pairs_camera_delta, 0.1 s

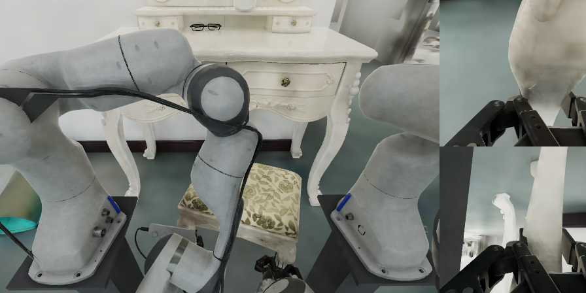R 201 363 720, 39 -8 92, -90 -23 36, 39. L -108 314 812, 14 -11 98, 99 10 -13, 39. Camera 952, 0 -79 -61

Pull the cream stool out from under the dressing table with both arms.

R: position x=+5 y=-1 z=-16 rotation rx=+3.9 ry=+0.0 rz=+0.1 grip=-39 | L: position x=-3 y=+1 z=-25 rotation rx=+2.4 ry=-0.8 rz=-0.6 grip=-38
